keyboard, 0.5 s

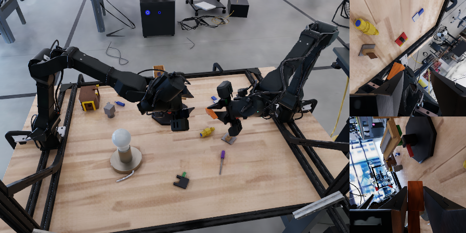R 127 576 641, -78 44 44, 31 89 -34, 18. L 57 538 640, 67 49 56, -8 -70 71, 32. Camera 726, 0 69 73, 100 0 0

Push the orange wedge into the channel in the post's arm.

R> d4 r4 w4 k2 e3 j4 x18 L> d14 r5 s16 i5 q1 j1 x1
